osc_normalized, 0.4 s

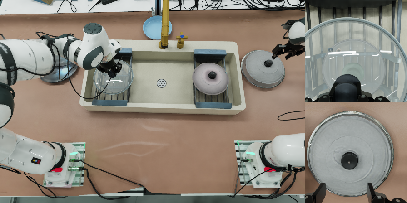R 493 -641 184, 0 0 -100, -4 -100 0, 68. L 440 270 126, -1 1 -100, -4 -100 -1, 32. Camera -38 30 1035, 32 1 -95, 0 -100 -2

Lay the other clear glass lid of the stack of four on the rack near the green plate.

[0.064, 0.001, -0.283, 0.002, -0.005, 0.006, -0.51, 0.007, -0.002, 0.022, -0.010, 0.003, 0.000, -0.47]
